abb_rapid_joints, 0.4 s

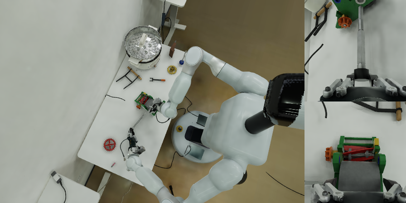R joints 22 74 -86 97 146 21 71, 498 -35 95, 48 -15 -86, -29 -96 1, 90. L joints 16 -37 46 -68 9 -30 16, 576 209 46, 44 -67 -60, -67 20 -71, 28. Camera 390 213 1336, 9 -21 -97, -93 -37 0
T_ROB_R: MoveAbsJ [22.3,73.8,-86.0,96.6,145.7,21.4,71.5], vmax, fine, tool0;
T_ROB_R: g_MoveTo 89.7;
T_ROB_L: MoveAbsJ [16.3,-36.7,45.8,-68.1,8.9,-29.7,16.5], vmax, fine, tool0;
T_ROB_L: g_MoveTo 27.5;

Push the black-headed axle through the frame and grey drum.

T_ROB_R: MoveAbsJ [27.1,69.1,-86.6,102.0,147.2,6.7,68.5], vmax, fine, tool0;
T_ROB_R: g_MoveTo 89.8;
T_ROB_L: g_MoveTo 0.0;
